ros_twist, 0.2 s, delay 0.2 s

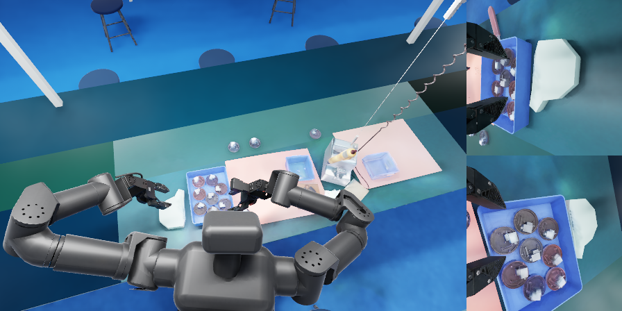R 338 14 107, -2 58 -81, 100 2 0, 73. L 306 286 164, 17 -47 -87, 94 35 0, 61. Camera -90 -11 1272, 50 2 -87, 8 -100 2

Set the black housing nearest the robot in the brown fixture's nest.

right_twist: {linear: {x: -0.046, y: -0.116, z: -0.043}, angular: {x: -0.32, y: -0.02, z: -0.74}}
right_gripper: {position: 0.075}
left_twist: {linear: {x: 0.000, y: 0.000, z: 0.000}, angular: {x: 0.00, y: 0.00, z: 0.00}}
left_gripper: {position: 0.060}
